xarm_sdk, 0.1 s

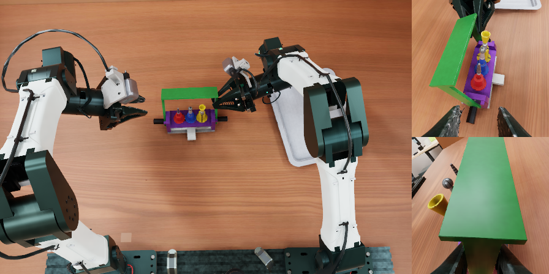R 394 -1 73, -23 93 -27, 88 8 -46, 20. L 345 176 164, 16 -80 -58, -98 -19 -1, 27. Camera 17 19 892, 33 1 -95, -2 -100 -2
right.set_servo_cartesian([394.4, -1.3, 73.1, -120.9, -57.6, 40.5])
right.set_gripper_position(193)
left.set_servo_cartesian([344.6, 175.8, 164.4, -179.5, -54.3, -79.4])
left.set_gripper_position(266)

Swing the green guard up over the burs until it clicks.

right.set_servo_cartesian([384.0, -0.1, 75.7, -139.5, -63.0, 57.8])
right.set_gripper_position(0)
left.set_servo_cartesian([344.6, 175.7, 164.7, -179.5, -54.3, -79.4])
left.set_gripper_position(264)
